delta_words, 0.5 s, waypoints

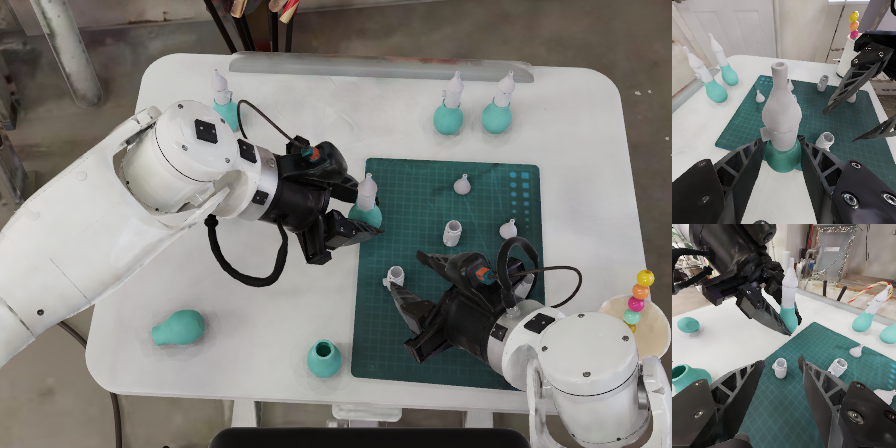R 60 790 383, -55 52 66, 77 0 64, 41. L 15 792 452, 72 68 13, 16 2 -99, 37. Camera 855, -2 87 49, 100 2 0

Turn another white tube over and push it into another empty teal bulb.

R down 6 near 4 tipnear 1 cw 1 open 1 L right 31 down 11 away 99 tipaway 1 ccw 37 tipright 1 close 37
